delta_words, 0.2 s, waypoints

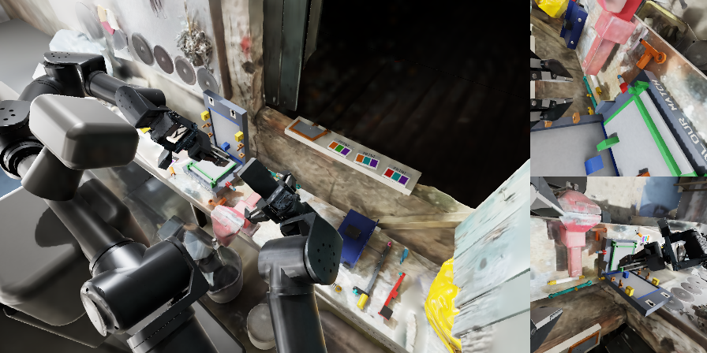R -5 580 427, -34 60 72, 68 -37 63, 107. L -133 675 629, 68 72 10, -20 5 98, 22. Camera 824, 0 77 64, 100 0 0

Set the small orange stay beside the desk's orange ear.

R right 0 L right 10 down 40 near 50 tipaway 2 cw 20 tipright 2 open 1
